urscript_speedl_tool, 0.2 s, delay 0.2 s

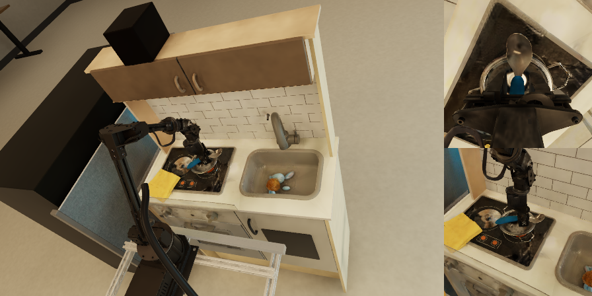R -333 725 667, 0 100 1, 27 1 -96, 32. Camera 840, -26 70 66, 94 35 0

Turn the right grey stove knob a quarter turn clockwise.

speedl(in_tool([-0.010, 0.011, -0.077, 0.00, 0.01, 0.01]), a=5)
rq_move(106)
